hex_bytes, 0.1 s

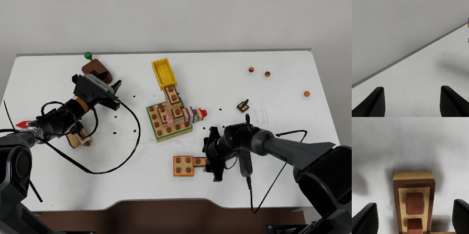R 89 817 247, -26 96 -1, 1 -1 -100, 58. L -210 687 467, 49 31 82, 82 14 -55, 45. Camera 850, -1 90 44, 100 1 0

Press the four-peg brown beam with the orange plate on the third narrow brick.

7FE80082780080080069B8008008008008008008A0
